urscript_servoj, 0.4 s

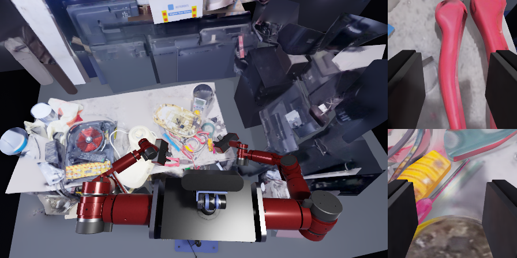R joints 151 -85 -26 56 42 -18 -131, 512 -109 59, 44 43 -78, 69 -72 0, 37. L joints -102 -76 143 -94 -32 71 47, 379 215 72, 4 -41 -91, -99 10 -9, 34. Camera -85 47 1392, 46 1 -89, 3 -100 1
servoj([2.6421, -1.4782, -0.4468, 0.9799, 0.7322, -0.3226, -2.2901]) # right
rq_move(133) # right
servoj([-1.7887, -1.3341, 2.4874, -1.6440, -0.5560, 1.2324, 0.8256]) # left
rq_move(144) # left

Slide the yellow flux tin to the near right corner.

servoj([2.6449, -1.5275, -0.5088, 0.8928, 0.8150, -0.2665, -2.3166]) # right
rq_move(255) # right
rq_move(145) # left
